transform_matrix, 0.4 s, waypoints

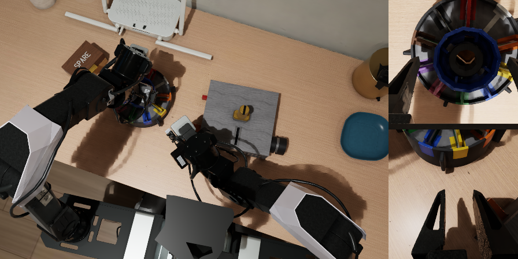R 271 97 78, 49 62 -61, 78 -63 -1, 27. L 358 225 106, 41 -1 -91, -13 -99 -5, 94. Camera 99 21 929, 22 5 -98, 21 -98 0
right matrix: 0.391 0.778 0.492 0.271 0.472 -0.628 0.618 0.097 0.790 -0.010 -0.613 0.078; gripper: 0.027
left matrix: 0.901 -0.130 0.413 0.358 -0.138 -0.990 -0.009 0.225 0.410 -0.049 -0.911 0.106; gripper: 0.094

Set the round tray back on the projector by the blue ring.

right matrix: 0.390 0.780 0.489 0.239 0.470 -0.626 0.623 -0.034 0.792 -0.013 -0.611 0.154; gripper: 0.028
left matrix: 0.739 0.253 0.625 0.356 0.117 -0.961 0.251 0.222 0.664 -0.112 -0.740 0.113
